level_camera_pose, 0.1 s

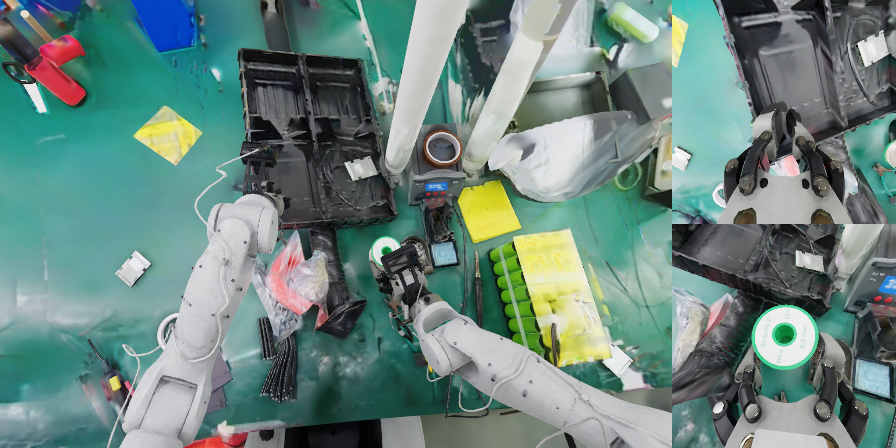R 112 868 145, -42 50 76, 89 7 44, 72. L -138 815 278, 5 84 54, 100 0 -9, 0. Camera 972, 0 97 25, 100 0 0
R528717286458550576589507544072 L465704320505584554600500491000

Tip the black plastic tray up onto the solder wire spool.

R525718289459548578589503545031 L466707319505585553600500490000
